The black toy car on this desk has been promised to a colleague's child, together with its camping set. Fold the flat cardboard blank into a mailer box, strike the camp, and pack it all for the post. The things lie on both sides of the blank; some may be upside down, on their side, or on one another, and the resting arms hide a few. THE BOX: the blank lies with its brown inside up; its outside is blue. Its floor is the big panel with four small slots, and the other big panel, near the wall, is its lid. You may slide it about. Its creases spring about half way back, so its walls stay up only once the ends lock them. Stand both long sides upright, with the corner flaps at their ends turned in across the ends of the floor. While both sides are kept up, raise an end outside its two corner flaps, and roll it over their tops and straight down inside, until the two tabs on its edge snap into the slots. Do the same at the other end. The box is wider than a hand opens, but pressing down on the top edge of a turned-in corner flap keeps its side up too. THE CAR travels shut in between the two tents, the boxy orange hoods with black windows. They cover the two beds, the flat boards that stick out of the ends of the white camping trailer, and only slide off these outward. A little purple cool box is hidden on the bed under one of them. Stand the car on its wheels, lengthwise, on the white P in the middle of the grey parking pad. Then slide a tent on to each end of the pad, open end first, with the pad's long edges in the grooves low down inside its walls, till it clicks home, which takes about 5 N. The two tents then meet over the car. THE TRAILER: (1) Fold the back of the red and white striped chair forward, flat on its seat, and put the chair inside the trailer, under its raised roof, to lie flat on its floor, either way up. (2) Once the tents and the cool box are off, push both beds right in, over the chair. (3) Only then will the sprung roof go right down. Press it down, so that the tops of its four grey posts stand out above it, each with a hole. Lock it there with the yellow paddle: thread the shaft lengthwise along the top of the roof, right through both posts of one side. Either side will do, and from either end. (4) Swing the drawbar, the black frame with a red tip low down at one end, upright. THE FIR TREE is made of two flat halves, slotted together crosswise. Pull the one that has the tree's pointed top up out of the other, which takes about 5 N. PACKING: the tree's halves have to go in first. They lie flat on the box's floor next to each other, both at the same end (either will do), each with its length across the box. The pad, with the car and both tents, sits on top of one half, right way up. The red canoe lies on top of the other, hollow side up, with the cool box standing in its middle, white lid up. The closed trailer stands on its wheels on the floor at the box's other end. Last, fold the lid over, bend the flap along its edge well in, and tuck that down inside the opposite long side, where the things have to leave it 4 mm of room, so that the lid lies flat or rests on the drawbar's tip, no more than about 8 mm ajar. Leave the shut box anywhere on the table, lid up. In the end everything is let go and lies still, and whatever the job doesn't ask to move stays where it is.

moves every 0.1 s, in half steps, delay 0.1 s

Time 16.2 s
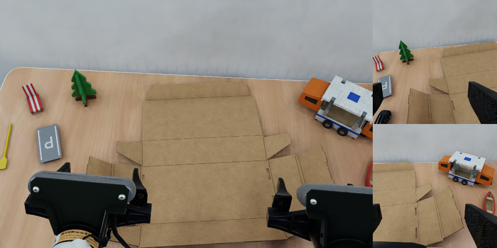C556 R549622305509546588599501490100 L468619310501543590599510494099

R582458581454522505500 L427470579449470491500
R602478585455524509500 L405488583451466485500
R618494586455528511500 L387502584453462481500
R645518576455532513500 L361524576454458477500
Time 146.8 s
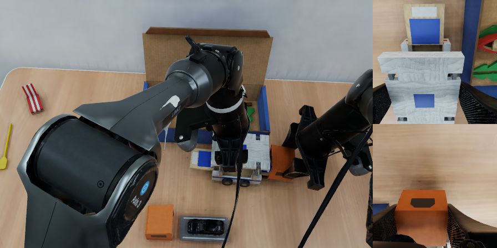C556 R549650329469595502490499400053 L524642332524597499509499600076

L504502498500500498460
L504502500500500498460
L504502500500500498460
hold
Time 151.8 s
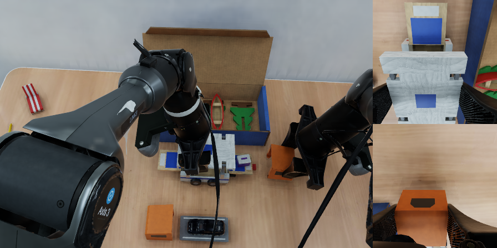C556 R549650329469595503490500400053 L508642331525597501503498600075

L504498502
L506498502
L506498502
L504498502
L504498502
L504498502
L502498502
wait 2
R494460494502500498490 L494460500
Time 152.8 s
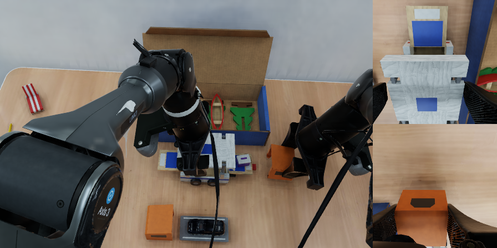C556 R549650329469595503490500400053 L507642331524597500504499600089

R489420489504500498490 L484420497
R465420452502498498490 L462418465508504495500
R444438418500496500490 L441438432512510493500
R426472385496494502490 L421476395520512495489
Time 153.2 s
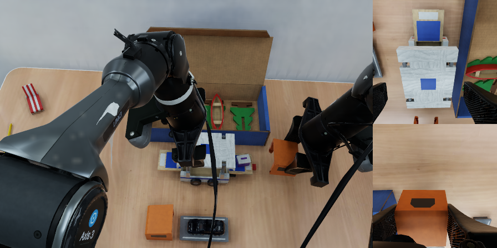C556 R548641327471595505490502401053 L505633331526596503502496600089

R419492371494492502490 L411500374524512492489
R424514379494492502490 L414522378530504496488
R433530394496494502490 L420536391534498498493
R456570435 L449576429492496499500
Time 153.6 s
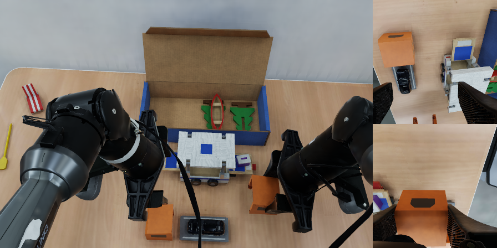C556 R535639305470595500495498400053 L489630309531594517504481598075

R476600472 L473610460450500497500
R488574497 L491582485454502499500
R492536507 L497546492476502500500
R492508507 L500516498494502500500
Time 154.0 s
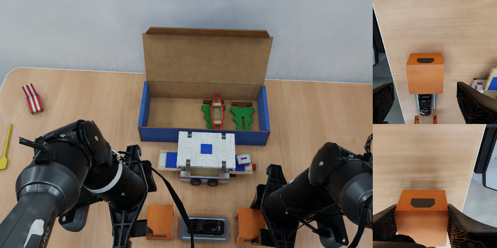C556 R531652298471596500495498400053 L484643302532595502502497600073

R494502502 L500510498
R494502500 L500508496
R494502500 L500508496
R494502500 L500506496
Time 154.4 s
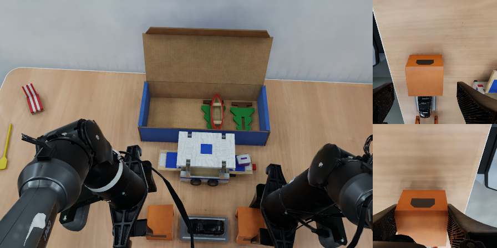C556 R531652298470596500495499400053 L484643302532595501502498600073

L500506496
L500504496
hold
hold
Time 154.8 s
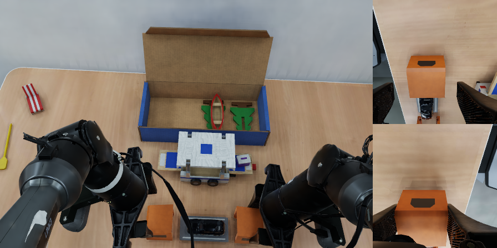C556 R530653299470595501495499400053 L484644302532595500503499600073

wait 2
L506518500
L512532499
L514538499500502500500
L512526501
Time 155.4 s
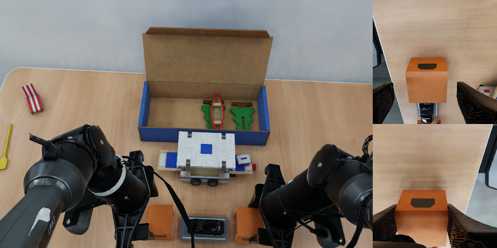C556 R530653299470595501495499400053 L485647301531595500503500600073

L510522501
L508520501
L508520499
L508518499
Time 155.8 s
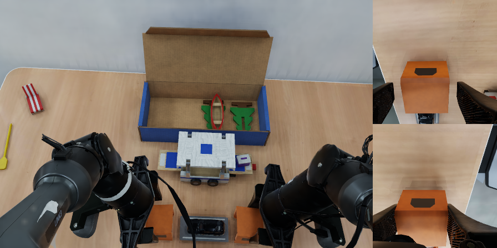C556 R530653299470595501495499400053 L486652301531595500503499600073

L508514501
L508514501
L508514499
L506514500
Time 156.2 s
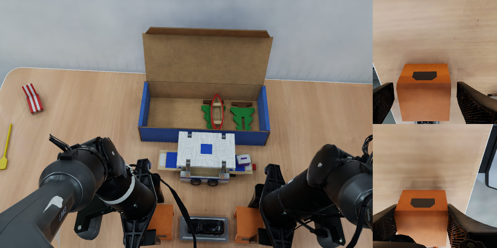C556 R530653299470595501495499400053 L487654301531595500503499600073

L504508500
L504504500
hold
hold
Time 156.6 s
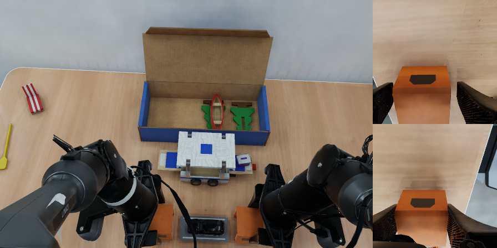C556 R530653299470595501495499400053 L487656302531595500503498600073

L502500500498502498460
L502500500498502498460
L502500500500502498460
L502498500500500500460
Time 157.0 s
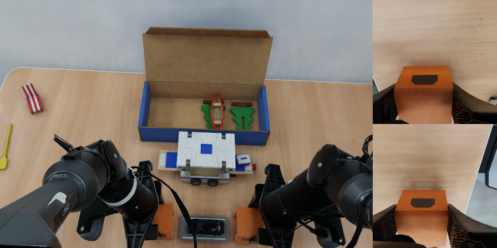C556 R530653299470595501495499400053 L487656302532595500504499600053

L500498500500500500460
L500498500500500500460
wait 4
R500506498 L500498496
R498514496 L501496492
R496514498 L501496490500500502490
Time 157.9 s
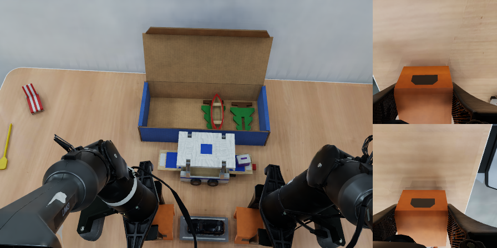C556 R530653298470595500495499400053 L487656301532595500504499600053

R496512500 L501496490
R496506502 L501500490
R496504502 L502502494
R496504502 L504504494
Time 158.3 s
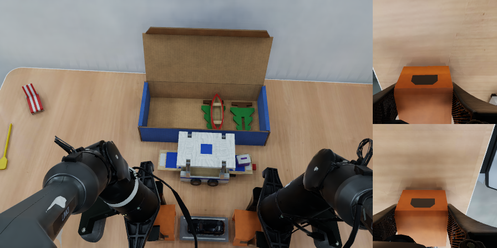C556 R530655298470595501495499400053 L488655301532595500504499600053

R496504502 L504504496
R490504501 L510504495
R482502501 L516504497
R476500502 L520504499
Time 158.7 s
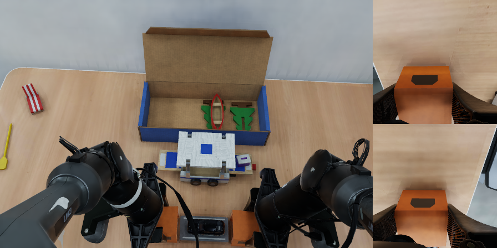C556 R528656298470595500497499400053 L490655300532595499505500600053

R474500502 L522502501
R470500504 L528502500
R466500504 L532502500
R466500504 L534502502
